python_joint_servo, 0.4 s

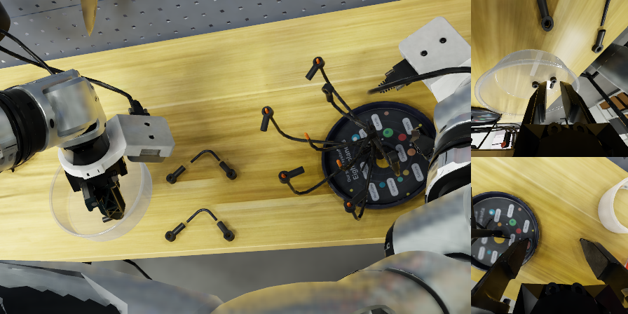R joints -44 -18 17 55 -3 24 29, 331 -160 16, 42 25 -87, 60 -80 6, 82. L joints -60 36 -85 44 -22 50 -52, 217 215 23, -27 14 -95, -83 -53 16, 20. Camera -15 -215 697, 37 37 -85, 15 -93 -33
right.servo_j([-0.770, -0.320, 0.291, 0.968, -0.056, 0.416, 0.506])
right.gripper.move(0.082)
left.servo_j([-1.055, 0.627, -1.480, 0.772, -0.379, 0.868, -0.901])
left.gripper.move(0.020)

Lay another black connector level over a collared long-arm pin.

right.servo_j([-0.767, -0.318, 0.292, 0.962, -0.060, 0.438, 0.491])
left.servo_j([-1.044, 0.587, -1.483, 0.850, -0.378, 0.825, -0.904])
left.gripper.move(0.021)
